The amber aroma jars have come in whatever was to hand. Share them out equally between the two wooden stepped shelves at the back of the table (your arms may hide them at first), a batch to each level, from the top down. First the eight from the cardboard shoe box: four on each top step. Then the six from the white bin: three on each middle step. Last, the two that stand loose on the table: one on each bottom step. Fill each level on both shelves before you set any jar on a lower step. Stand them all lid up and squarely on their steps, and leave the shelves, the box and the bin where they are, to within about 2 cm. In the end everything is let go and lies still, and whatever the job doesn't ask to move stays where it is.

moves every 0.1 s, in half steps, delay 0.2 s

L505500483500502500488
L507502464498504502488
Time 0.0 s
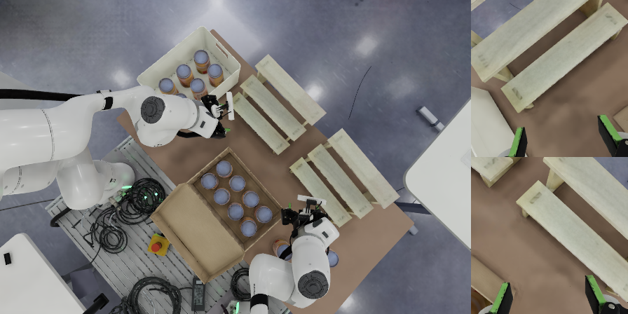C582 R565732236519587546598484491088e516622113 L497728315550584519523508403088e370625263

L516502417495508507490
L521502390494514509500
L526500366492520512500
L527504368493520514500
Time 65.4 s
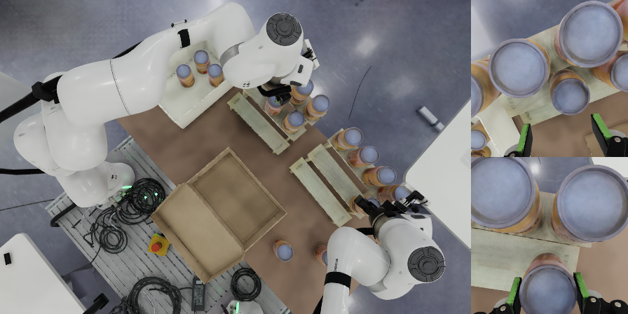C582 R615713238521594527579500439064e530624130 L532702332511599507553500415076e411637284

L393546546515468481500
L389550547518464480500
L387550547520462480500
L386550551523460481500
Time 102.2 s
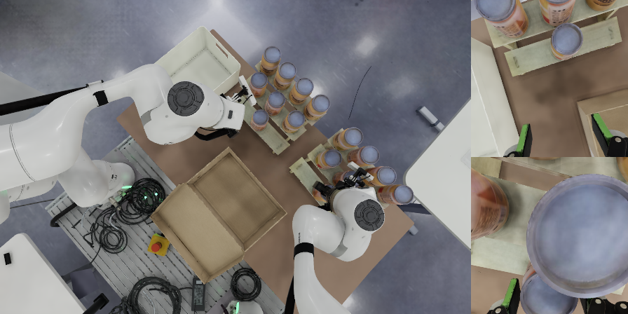C582 R589736247510599513583499444076e532626140 L499705306521596515558500418076e373626254

R498474498
R489436496502498500500
R481412496
R451402501505486497500
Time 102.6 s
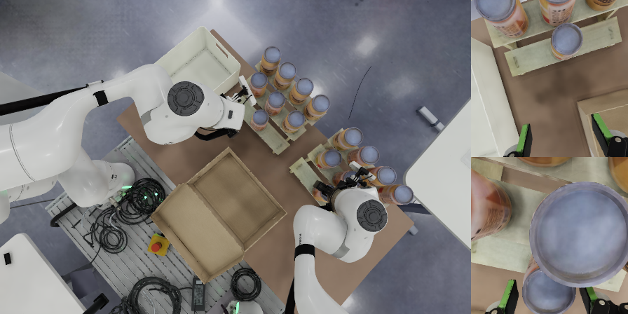C582 R589729247510598514583499445076e530625137 L499705306521596515558500418076e373626254

R432412505509476494500
R422438507513474493500
R429454504513476495500
R452476505509484496500
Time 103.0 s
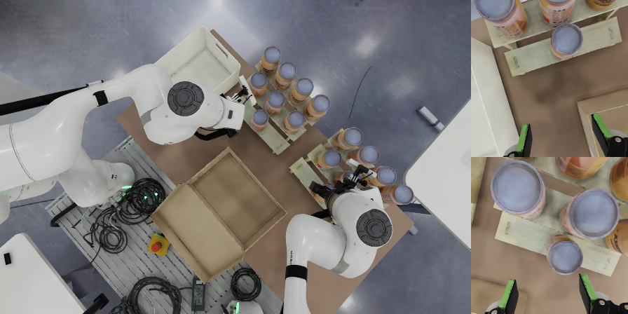C582 R576710248511597522591499458076e524623127 L499705306521596515558500418076e373626254

R470488504506492499500
R490498502
hold
hold
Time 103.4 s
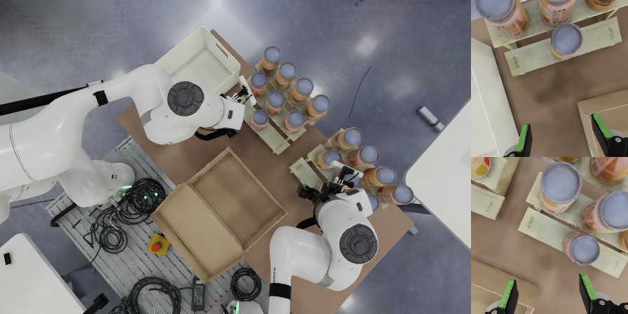C582 R569706249511596527594500465076e520622121 L499705306521596515558500418076e373626254

hold
hold
hold
hold
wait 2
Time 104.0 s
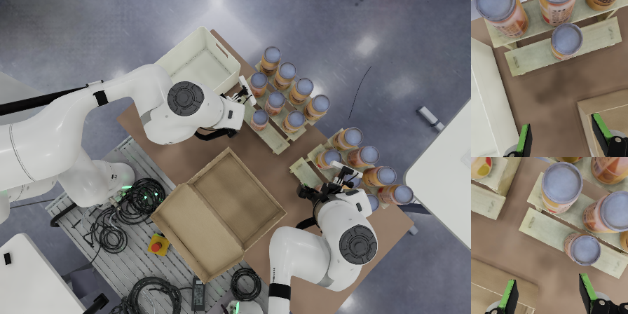C582 R569706249511596527594500465076e520622121 L499705306521596515558500418076e373626254

hold
hold
hold
hold
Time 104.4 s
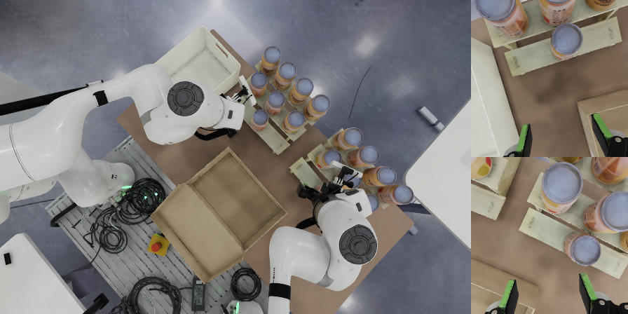C582 R569706249511596527594500465076e520622121 L499705306521596515558500418076e373626254

hold
hold
hold
hold
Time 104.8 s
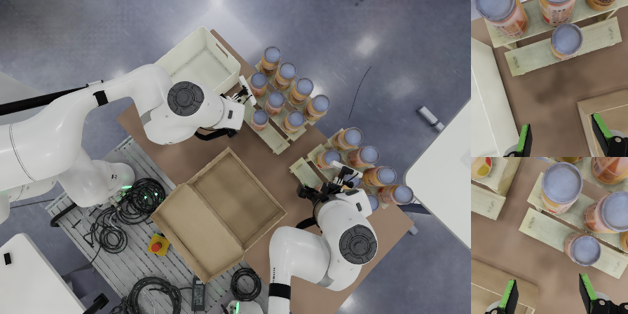C582 R569706249511596528594500465076e520622121 L499705306521596515558500418076e373626254

hold
hold
hold
hold
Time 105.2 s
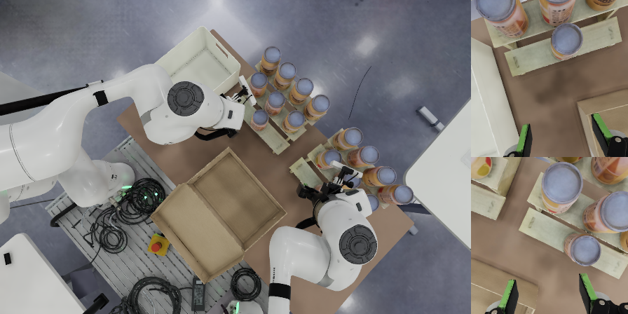C582 R569706249511596527594500465076e520622121 L499705306521596515558500418076e373626254

done
